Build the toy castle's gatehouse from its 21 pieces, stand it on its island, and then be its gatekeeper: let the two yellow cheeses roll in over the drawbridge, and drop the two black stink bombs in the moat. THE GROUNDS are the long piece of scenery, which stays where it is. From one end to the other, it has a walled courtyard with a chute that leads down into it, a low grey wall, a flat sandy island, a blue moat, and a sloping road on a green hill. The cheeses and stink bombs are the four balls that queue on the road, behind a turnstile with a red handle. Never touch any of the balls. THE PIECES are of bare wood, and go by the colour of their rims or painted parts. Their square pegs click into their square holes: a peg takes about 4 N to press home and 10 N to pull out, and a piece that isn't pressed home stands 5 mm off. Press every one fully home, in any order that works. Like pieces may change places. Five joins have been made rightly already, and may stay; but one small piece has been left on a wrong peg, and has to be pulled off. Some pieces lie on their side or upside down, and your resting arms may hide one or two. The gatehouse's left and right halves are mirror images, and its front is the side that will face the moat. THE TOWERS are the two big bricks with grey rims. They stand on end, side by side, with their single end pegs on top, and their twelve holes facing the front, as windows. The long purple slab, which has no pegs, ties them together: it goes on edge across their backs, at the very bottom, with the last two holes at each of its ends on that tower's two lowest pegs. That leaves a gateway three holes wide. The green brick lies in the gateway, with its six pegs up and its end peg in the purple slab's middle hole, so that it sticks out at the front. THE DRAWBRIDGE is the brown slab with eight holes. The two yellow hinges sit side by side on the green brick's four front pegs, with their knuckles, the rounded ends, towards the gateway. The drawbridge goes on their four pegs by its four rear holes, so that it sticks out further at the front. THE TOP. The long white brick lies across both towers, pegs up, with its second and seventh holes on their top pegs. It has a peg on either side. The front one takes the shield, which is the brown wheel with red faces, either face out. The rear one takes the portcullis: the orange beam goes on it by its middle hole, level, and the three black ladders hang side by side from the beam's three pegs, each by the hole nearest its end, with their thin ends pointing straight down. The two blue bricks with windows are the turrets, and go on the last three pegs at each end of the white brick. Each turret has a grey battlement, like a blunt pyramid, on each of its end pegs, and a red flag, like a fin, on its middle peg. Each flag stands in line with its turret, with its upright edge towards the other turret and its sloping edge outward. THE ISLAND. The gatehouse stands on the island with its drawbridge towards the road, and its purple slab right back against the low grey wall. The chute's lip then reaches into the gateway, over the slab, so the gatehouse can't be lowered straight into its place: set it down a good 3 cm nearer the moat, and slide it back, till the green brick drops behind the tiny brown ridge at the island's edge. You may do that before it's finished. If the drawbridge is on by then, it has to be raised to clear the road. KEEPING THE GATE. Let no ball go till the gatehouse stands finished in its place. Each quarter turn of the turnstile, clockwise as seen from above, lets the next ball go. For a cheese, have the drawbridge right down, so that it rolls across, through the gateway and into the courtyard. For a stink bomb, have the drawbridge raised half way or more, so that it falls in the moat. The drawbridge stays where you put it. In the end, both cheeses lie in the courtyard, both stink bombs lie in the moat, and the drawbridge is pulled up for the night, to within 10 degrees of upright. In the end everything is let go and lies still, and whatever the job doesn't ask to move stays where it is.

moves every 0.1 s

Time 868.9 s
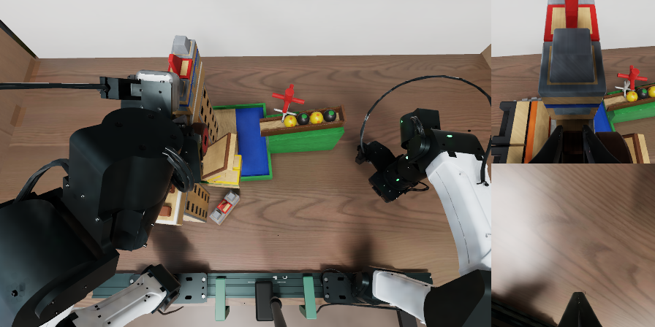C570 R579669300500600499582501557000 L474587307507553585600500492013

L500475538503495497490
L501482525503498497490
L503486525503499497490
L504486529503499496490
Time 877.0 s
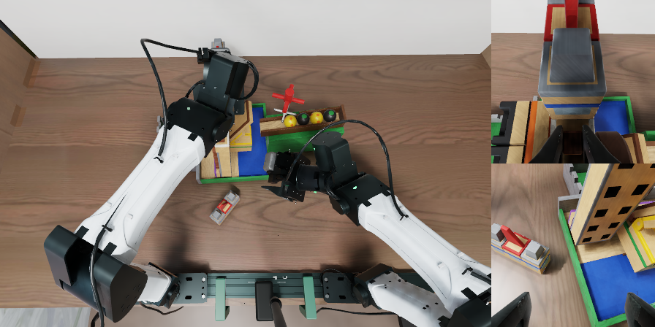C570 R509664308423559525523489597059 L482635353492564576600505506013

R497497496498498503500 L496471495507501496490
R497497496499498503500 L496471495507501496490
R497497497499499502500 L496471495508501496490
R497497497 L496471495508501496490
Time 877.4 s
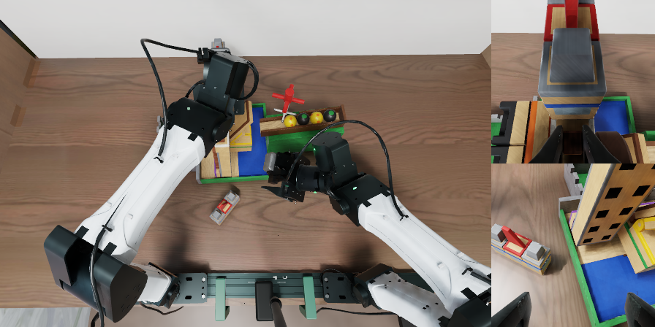C570 R508664308423558525523489597059 L482635353492564576600505506013

R498497497 L496471495508501496490
R498498498 L496471495507501496490
R498498498 L496471495507501496490
R498498498 L496471495508501496490
R498498498 L496471495508501496490
R498498498 L496471495507501496490
R498498498 L496471495507501496490
R498498498 L496471495508501496490
R498498498 L496471495508501496490
R499498498 L496471495507501496490
R499498499 L496471495507501496490
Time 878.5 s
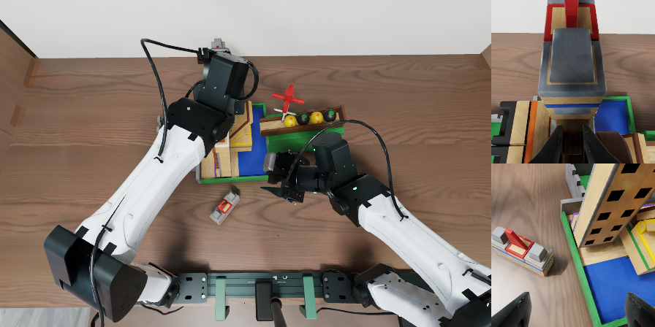C570 R508663307422558524523490597059 L482635353492564576600505506013

L496471495508501496490
L496471495508501496490
L496471495507501496490
L496471495507501496490
L496471495508501496490
L496471495508501496490
L496471495507501496490
L496471495507501496490
L496466494508501496490
L495461493508501496490
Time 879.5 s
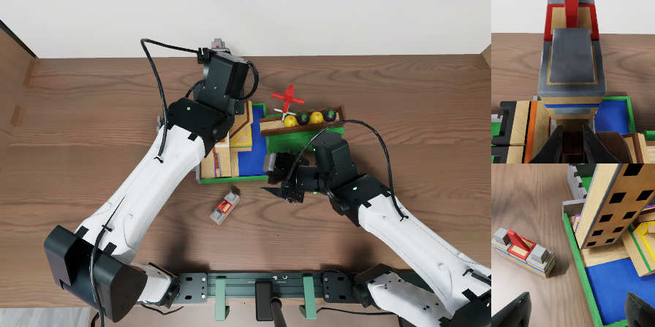C570 R508663307422558524522490597059 L482636352492564576600505506013

L495461494508501496490
L495460495508501495490
L497461497510501495490
L498464498510501495490
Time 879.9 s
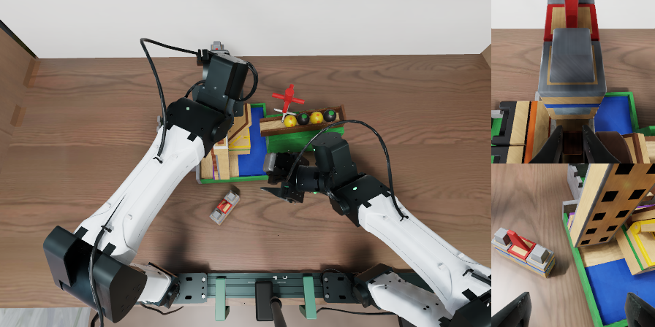C570 R508663307422558524522490597059 L481636352492566575600506506013

L499466498510501495490
L499468499510501495490
L498469498509501495490
L497470496508501496490
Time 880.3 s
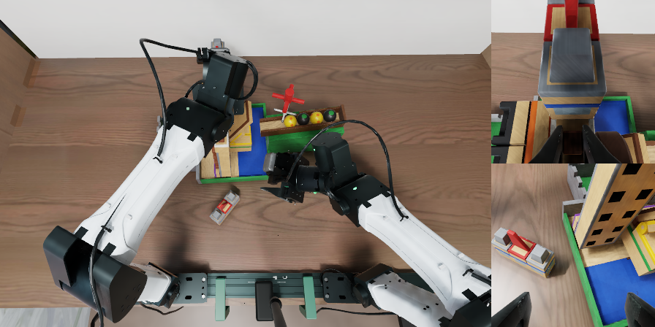C570 R508663307422558524522490597059 L482635352492564576600505506013

L497471495508501496490
L497471495508501496490
L497471495508501496490
L497471495508501496490
L497471495508501496490
L497471495508501496490
L497471495508501496490
L497474496507501496490
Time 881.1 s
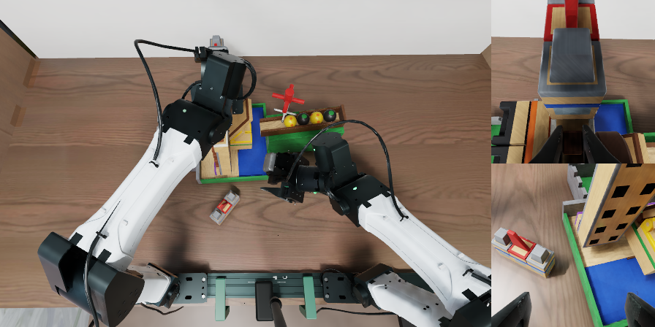C570 R508663307422558524522490597059 L481632352494562579600503506013

L498481497505500497490
L499492499
hold
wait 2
L499507501
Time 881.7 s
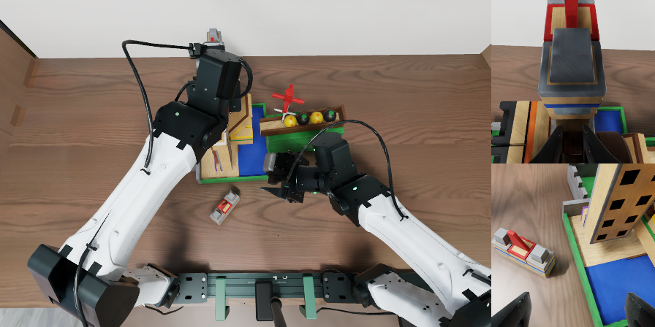C570 R508663307422558524522490597059 L481628351495559581600501506013

L499513501
L499512500
L498512499
L498509500
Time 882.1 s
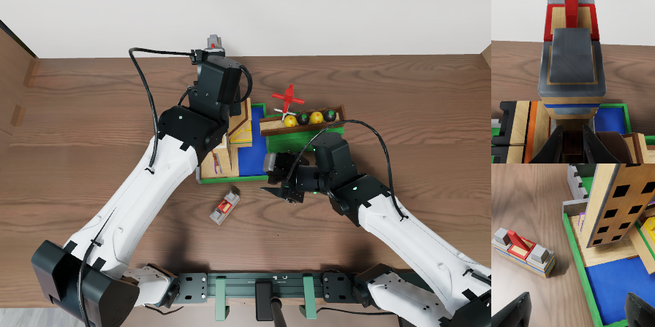C570 R508663307422558524522490597059 L480633351494560580600502506013

L498508501
L498506500
L499504499
L500504499
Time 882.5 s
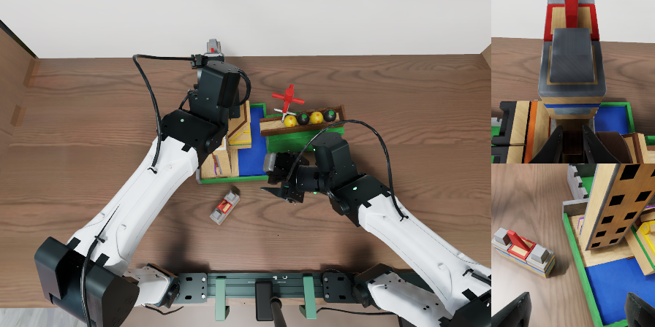C570 R508663307422558524522490597059 L480636352494560580600502507013

L500504499
L499503499
hold
L499498499
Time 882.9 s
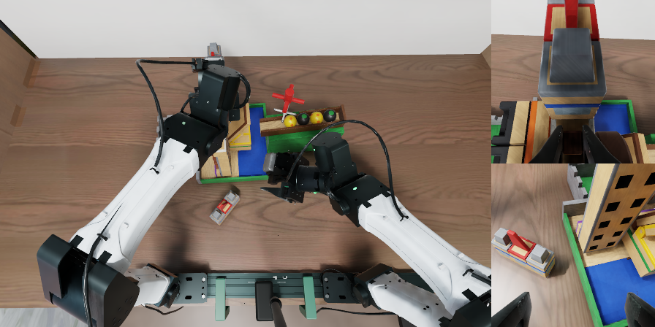C570 R508663307422558524522490597059 L480638351494560580600502506013

L500495500
L500494500
L500495500
L500495500
L500495500
L501495499
L500495499
L500495499
L500496499
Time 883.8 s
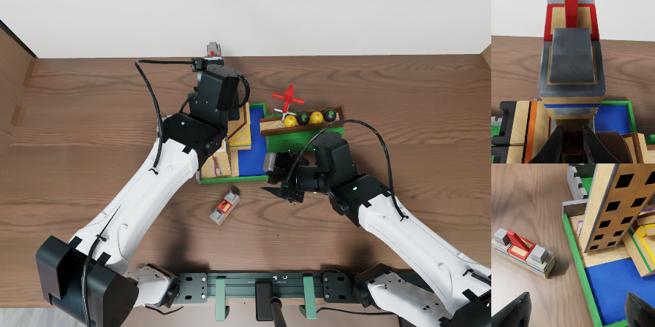C570 R508663307422557524522490597059 L479638351494560580600501506013

L501497500
L500497500
L501497500
L500497500
L501497500
L501497500
L501497500
L500497500
L496500499
L492503499
L492503499
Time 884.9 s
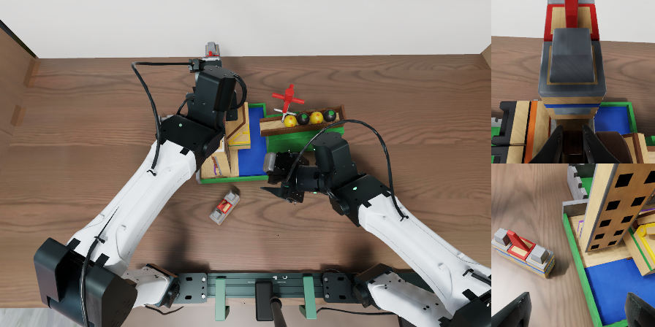C570 R508663307422557524522490597059 L478638352495559580600500506013

L491502499
L493501499
L493500499
L493499499
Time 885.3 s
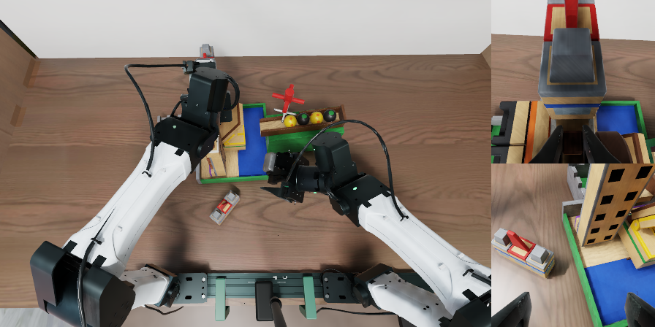C570 R508663307422557524522490597059 L475639351494559580600501507013

L496499499
L496500499
L495500499
L496500499
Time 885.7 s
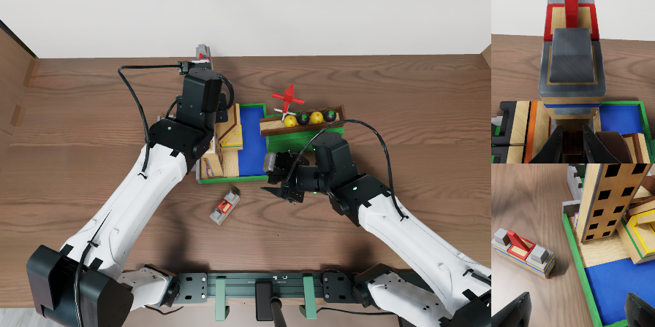C570 R508663307422557524522490597059 L473639351494559580600501507013

L498499499
hold
L503499499
L502500500
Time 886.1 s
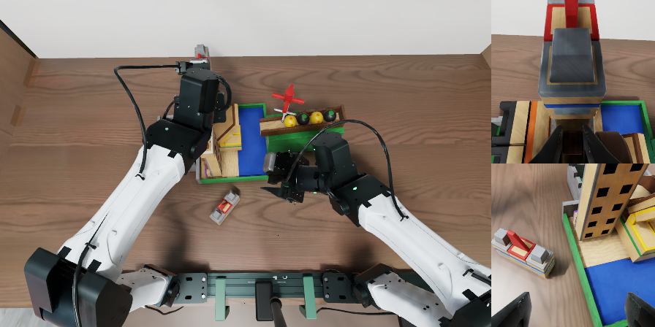C570 R508663307422557524522490597059 L472639351494559580600501506013

hold
hold
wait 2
L497500500
L494500499
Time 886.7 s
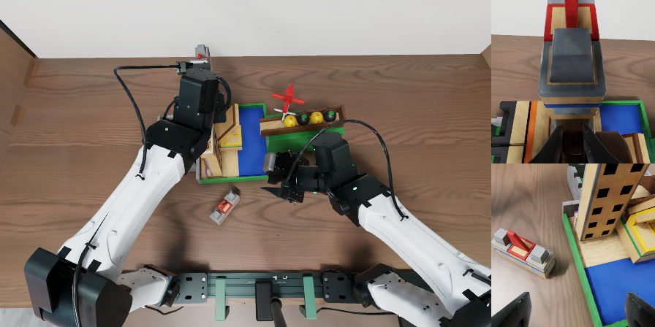C570 R508663307422557524522490597059 L472639351495559580600500506013

L491500499
L492500499500500501490
L492500500
L493500500
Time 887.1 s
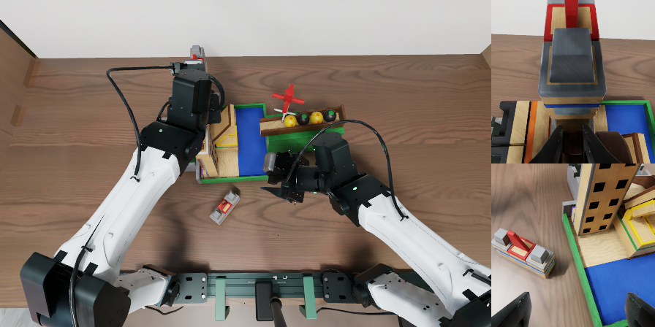C570 R508663307422557524522490597059 L469640351494559580600501506013

L494501500
L496500500
L498500500
hold
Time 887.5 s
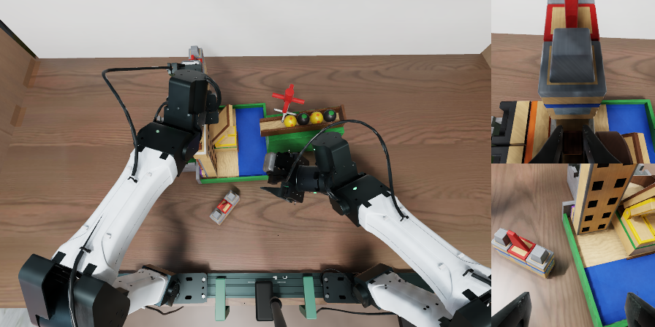C570 R508663307422557524522490597059 L468640351495560580600500506013

L498499500
L498499500
L498499500
L498499500
L498499500
L499502500
L499505500
L500508500
L500508500
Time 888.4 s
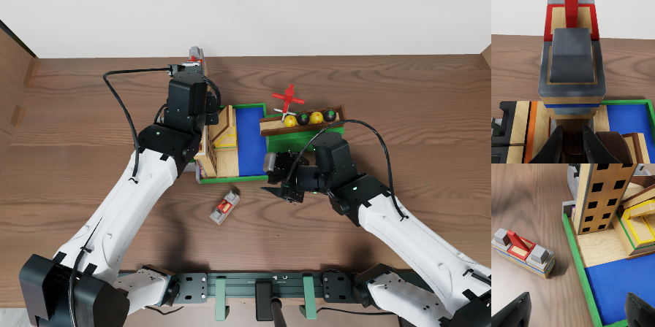C570 R508663307422557524522490597059 L468640351496559581600501505013

L500510500
L500513501
L500514501
L500513500
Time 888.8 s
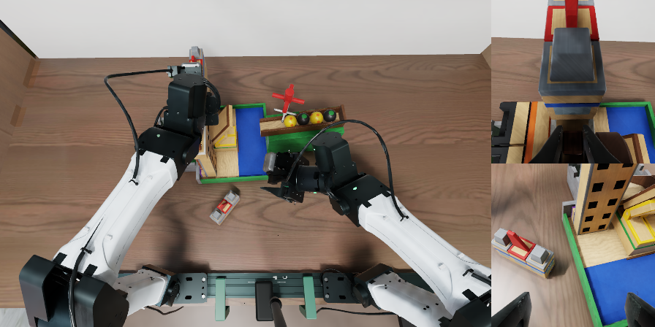C570 R508663307422557524522490597059 L468641351496557582600500505013

L500513500497499501490
L500513499497499501490
L500512500497499501490
L500513500497499501490
L500513500497499501490
L500513499497499501490
L500513499497499501490
L500513499497499501490
L500513500497499501490
L500513500497499501490
L500512499497499501490
L500512499497499501490
L500512499497499501490
L500512499497499501490
L500512499497499501490
L500512499497499501490
L500512499497499501490
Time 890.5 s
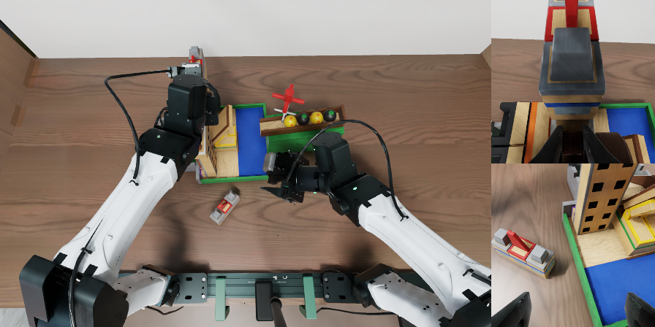C570 R508663307422557524522490597059 L468641351496556582600500505013

L499508499
L499504500499499500490
L499501500
L500500499500500500490
L500499500500501500514
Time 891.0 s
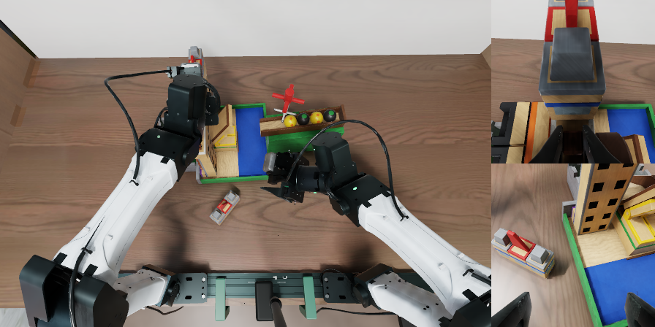C570 R508663307422557524522490597059 L468640351495556583600500506014

L500500500500501500507
hold
L503513497494502501500
L505519498493503501500
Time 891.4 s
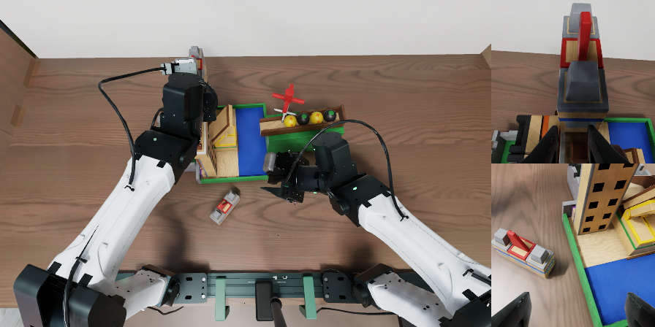C570 R508663307422557524522490597059 L467635352493550586600499509020

L506519498492504501500
L506520498492504501500
L507520498492504500500
L507520498492504500500
L507520498492504500500
L507520498492504500500
L507520498492504500500
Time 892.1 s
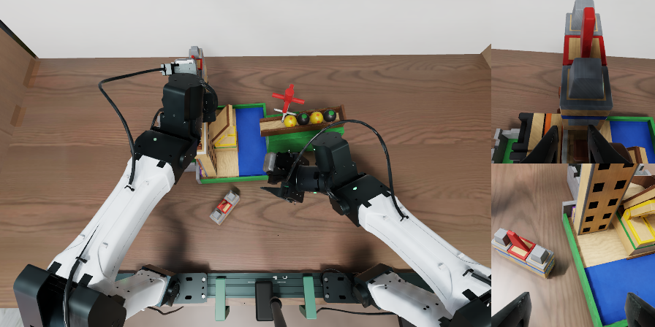C570 R508663307422557524522490597059 L466636351492551585600500509020

L507517499494504500500
L506514501495504500500
L505512501496503500500
L504510500497502500500
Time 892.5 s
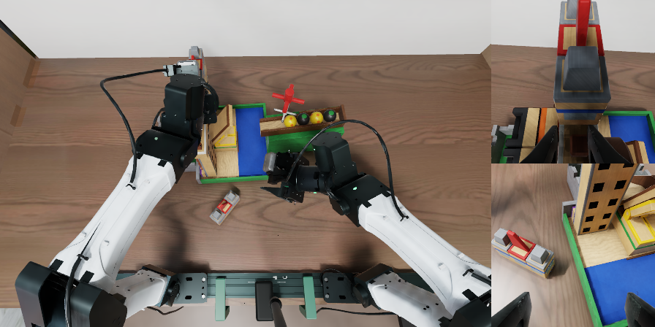C570 R508663307422557524522490597059 L467638351494553584600500507020

L504509500497502500500
L503509500497502501500
L502509500497502501500
L502509500497502500500
L503509500497502500500
L503509500497502501500
L503509500497501501500
L502509500497501501500
L502509500497502501500
L502509501497502500500
L503509500497502500500
L503509500497502501500
L503509500497501501500
L502509500497501501500
L502509501497501501500
L502509501497502500500
R495498493499497500500 L502504493497502500500
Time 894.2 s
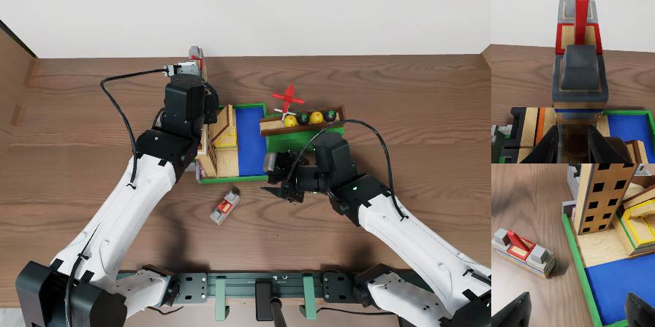C570 R508663307422558524522490597059 L467638351494554584600500507020

R491495487498494501500 L504499486497502500500
R482490482498489499500 L503490476
R473483480499484498500 L504481468
R468481482502481495500 L491479469501500502500
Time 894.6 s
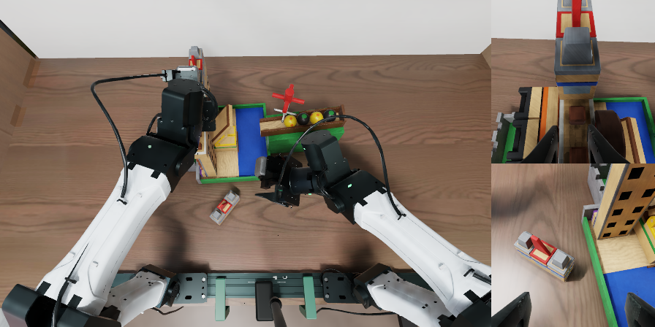C570 R503661302422562512512495599059 L467634344495556583600501505020

R468483485504481493500 L478482472501499504500
R474487489505484494500 L474492479499499505500
R479491493506486494500 L466501482497499508500
R481494494506487492500 L462509484496500510500
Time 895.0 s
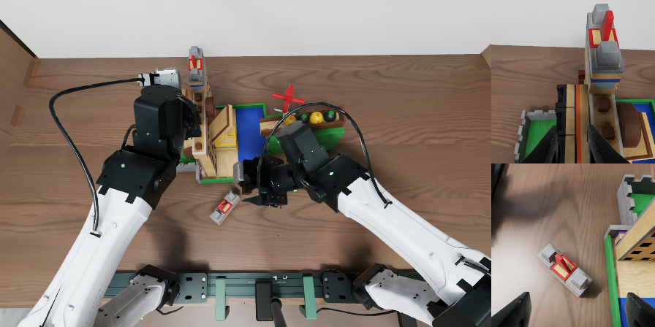C570 R494656298426567499494494600059 L458627338491553584600504509020

R480495494507486491500 L459511483495501511500
R485496496507490494500 L473510487495503508500
R487498497507490494500 L474511487495504509500
R488500495506489492500 L471513485495504510500
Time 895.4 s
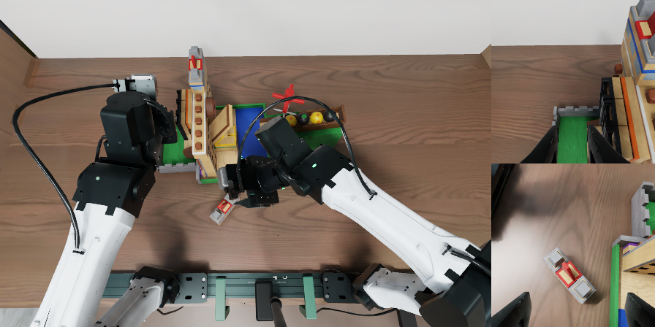C570 R489655295432573493482492598059 L446626334484552584599512511020

R484500494507487491500 L464514481495503511500
R488500496507490493500 L476512486495504508500
R489501497507490493500 L477513485495504509500
R489502496507489492500 L473515483494504510500
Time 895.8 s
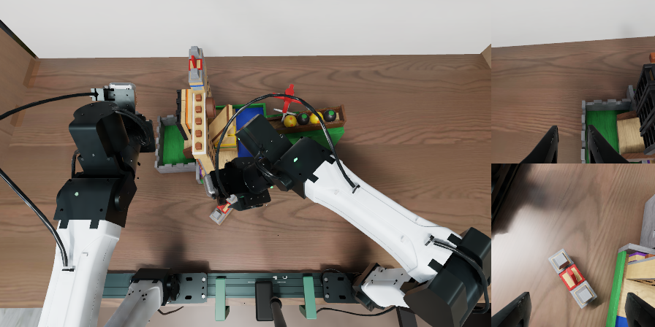C570 R485654294439579489470490595059 L435627329478551583597521512020

R486503494507487491500 L466515478494503511500
R490503496506490493500 L478512484495504509500
R490505496507489492500 L481514483495505509500
R490507494508487490500 L477516481494505510500
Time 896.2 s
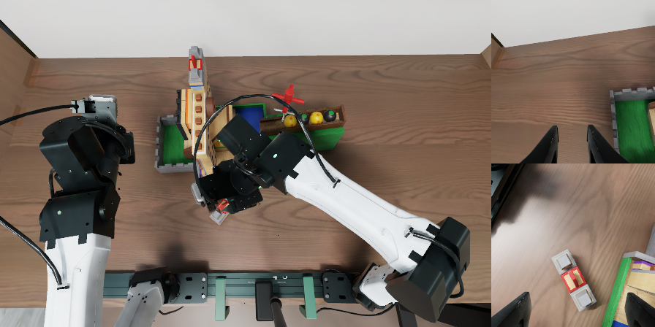C570 R481655291448584485459490591059 L424627323472550582594531514020

R490508494508487491500 L478515482495504509500
R490511495509485489500 L483513485495505509500
R491513495510484487500 L486513486495505508500
R490518496511481485500 L491512490496505506500
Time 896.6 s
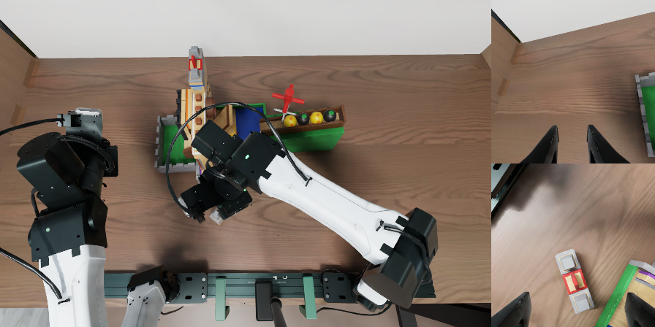C570 R477658289461591484444491583059 L416628318467550580591540513020

R493522496511481484500 L498511495497505503500
R497526501513481483500 L503511499497505501500
R500529504513481483500 L503511500498503500500
R505534510514484482500 L502511500498502499500
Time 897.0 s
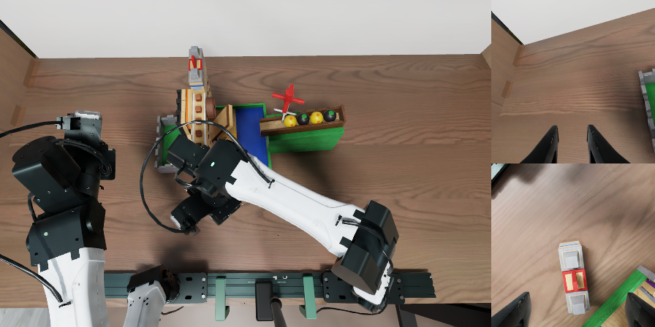C570 R475666288480597487429495570059 L416628317467549581590542511020

R508537513514486483500 L502511500498502499500
R509530512512490486500 L502511500498502499500
R510525511510493489500 L502511500498502499500
R510522510507495491500 L502511500498502499500
